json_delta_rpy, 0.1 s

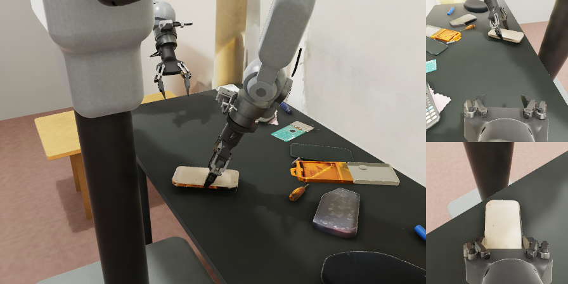R 208 -103 26, -36 24 -90, 54 84 1, 77. L 281 264 101, -12 -71 -70, -99 17 0, 76. Camera -190 -913 637, 40 78 -49, 89 -46 0

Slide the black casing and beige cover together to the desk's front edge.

{"right": {"position": {"x": -6.7, "y": -8.9, "z": -0.4}, "rotation": {"roll": -0.1, "pitch": -0.2, "yaw": 3.8}, "grip": 0.73}}
